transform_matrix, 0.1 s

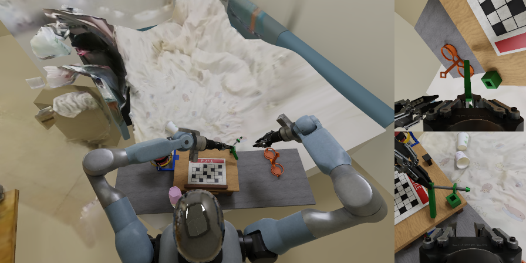R 475 -317 306, 25 50 -83, 78 -61 -13, 31. L 471 -187 291, 16 -81 -56, 57 54 -62, 12. Camera -92 0 1296, 56 -2 -83, -5 -100 -2
right matrix: 0.576 0.779 0.249 0.475 0.616 -0.613 0.495 -0.317 0.538 -0.132 -0.832 0.306; gripper: 0.031
left matrix: -0.805 0.571 0.161 0.471 0.221 0.541 -0.811 -0.187 -0.550 -0.618 -0.562 0.291; gripper: 0.012

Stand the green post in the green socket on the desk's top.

right matrix: 0.664 0.628 0.406 0.456 0.471 -0.773 0.425 -0.365 0.581 -0.091 -0.809 0.292; gripper: 0.032
left matrix: -0.626 0.777 0.068 0.487 0.433 0.418 -0.798 -0.196 -0.649 -0.471 -0.598 0.310; gripper: 0.000
